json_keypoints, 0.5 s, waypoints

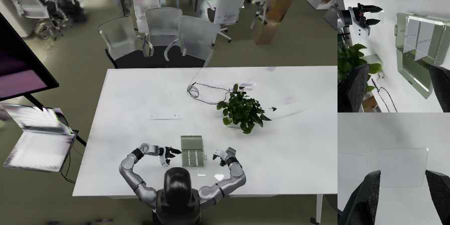R 249 -322 58, -1 0 -100, 83 -56 -1, 48. L 263 -7 172, 2 -85 -53, -1 53 -85, 66. Camera -89 29 1192, 55 1 -83, 0 -100 -2
{"right": {"points": [250.9, -321.3, 177.5, 220.7, -302.5, 57.9, 277.4, -340.8, 57.2]}, "left": {"points": [259.8, 95.4, 235.3, 262.1, 16.1, 135.4, 263.0, -29.3, 208.7]}}

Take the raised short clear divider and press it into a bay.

{"right": {"points": [279.5, -226.5, 225.2, 253.6, -190.5, 108.8, 319.9, -198.2, 110.9]}, "left": {"points": [259.4, 94.5, 236.3, 261.7, 14.8, 136.6, 262.5, -30.5, 210.6]}}
